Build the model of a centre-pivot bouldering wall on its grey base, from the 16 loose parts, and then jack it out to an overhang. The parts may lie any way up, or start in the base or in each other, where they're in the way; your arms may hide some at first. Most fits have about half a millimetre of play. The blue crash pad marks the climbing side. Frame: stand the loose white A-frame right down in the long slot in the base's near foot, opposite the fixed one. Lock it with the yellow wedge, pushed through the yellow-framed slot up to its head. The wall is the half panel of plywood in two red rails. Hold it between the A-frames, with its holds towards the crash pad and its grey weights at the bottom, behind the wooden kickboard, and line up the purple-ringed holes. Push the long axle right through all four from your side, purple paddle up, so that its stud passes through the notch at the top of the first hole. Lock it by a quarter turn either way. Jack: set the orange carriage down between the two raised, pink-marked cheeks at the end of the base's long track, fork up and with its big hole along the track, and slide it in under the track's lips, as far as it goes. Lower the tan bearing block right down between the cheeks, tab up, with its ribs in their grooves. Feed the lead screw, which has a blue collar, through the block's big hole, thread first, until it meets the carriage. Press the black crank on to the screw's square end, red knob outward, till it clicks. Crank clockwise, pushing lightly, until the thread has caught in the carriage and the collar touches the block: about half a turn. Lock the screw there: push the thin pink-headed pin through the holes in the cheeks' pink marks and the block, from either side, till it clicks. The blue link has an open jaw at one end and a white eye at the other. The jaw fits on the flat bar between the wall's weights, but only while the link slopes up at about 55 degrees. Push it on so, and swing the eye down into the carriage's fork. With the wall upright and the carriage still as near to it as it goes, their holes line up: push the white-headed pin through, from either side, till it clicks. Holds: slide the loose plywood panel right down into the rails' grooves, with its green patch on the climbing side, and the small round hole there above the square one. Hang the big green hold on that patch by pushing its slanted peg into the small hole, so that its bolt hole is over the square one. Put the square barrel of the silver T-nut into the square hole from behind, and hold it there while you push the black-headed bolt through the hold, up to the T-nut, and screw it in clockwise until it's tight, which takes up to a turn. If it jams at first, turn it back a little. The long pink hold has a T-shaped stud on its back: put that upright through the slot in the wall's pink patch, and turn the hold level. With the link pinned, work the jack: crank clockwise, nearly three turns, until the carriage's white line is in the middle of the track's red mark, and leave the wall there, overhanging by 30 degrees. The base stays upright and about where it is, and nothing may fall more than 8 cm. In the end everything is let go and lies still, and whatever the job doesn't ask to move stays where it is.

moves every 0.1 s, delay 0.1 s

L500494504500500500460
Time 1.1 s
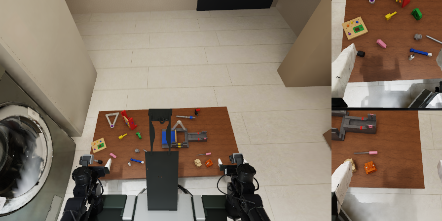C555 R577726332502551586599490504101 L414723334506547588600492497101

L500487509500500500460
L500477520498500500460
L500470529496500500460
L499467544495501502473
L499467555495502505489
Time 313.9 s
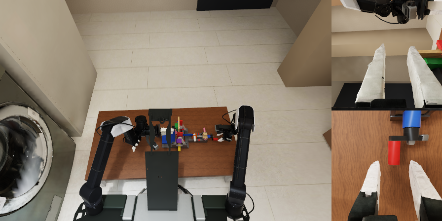C555 R581776387450586502504500600034 L506732376600496492505600506029

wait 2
R498504500
R495508500
R493513499
R492515499
R493513499
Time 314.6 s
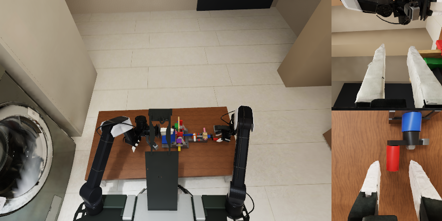C555 R579780387450587503504499600034 L506732376600496492505600506029

R494511499
R497506499500500500466
R499503499500500500466
R500500500500500500482
R500500500500500500486
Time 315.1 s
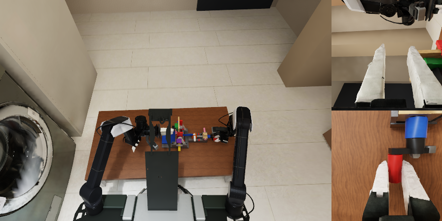C555 R578783387450587502504499600016 L506732376600496492505600506029

R500500500500500500486
R500500500500500500486
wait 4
R500494504
R500487508
R500487516
R500489521
R500497523
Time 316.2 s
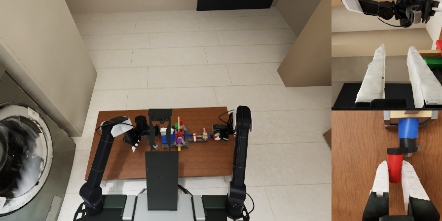C555 R578778391450587502504500600016 L506732376600496492505600506029

R501505523
R500517517
R500525514
R501527499
R501526487
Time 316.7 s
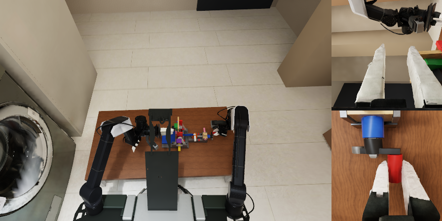C555 R578786398450587503504499600016 L506732376600496492505600506029

R501515480
R500506479
R499495478
R500487478
R500476488
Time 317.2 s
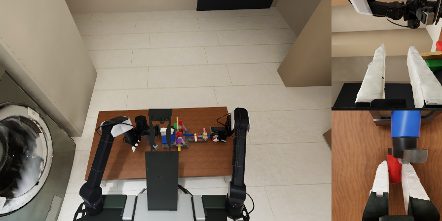C555 R577789390450587502504500600016 L506732376600496492505600506029

R501470498
R501475511
R500481520
R500492523
R501500523
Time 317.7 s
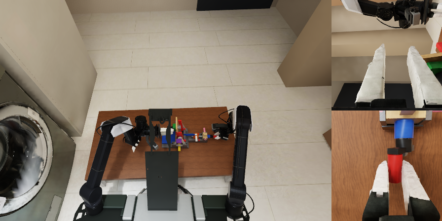C555 R578778393451587503504499600016 L506732376600496492505600506029

R500513519
R500521517
R500527504
R499529492
R500519483
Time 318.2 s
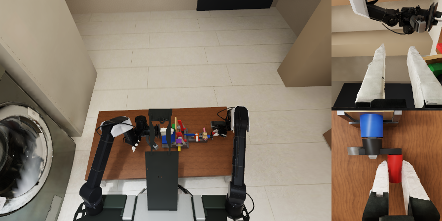C555 R578787398450587504504498600016 L506732376600496492505600506029

R500510479
R500499478
R500492479
R500481484
R500472490
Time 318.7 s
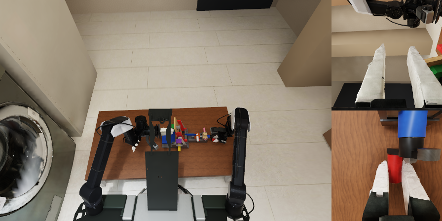C555 R577787388450587502504500600016 L506732376600496492505600506029

R500472505
R500475517
R501487524
R501496524
R501509521
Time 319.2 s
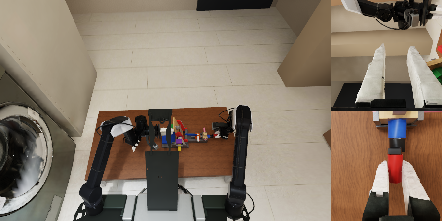C555 R578778393451587502504499600016 L506732376600496492505600506029

R500517518
R500525508
R499530498
R500523487
R500514480
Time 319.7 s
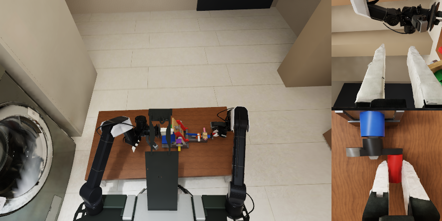C555 R578789397450587503504499600016 L506732376600496492505600506029

R500503478
R500496479
R500485481
R500476485
R500476495
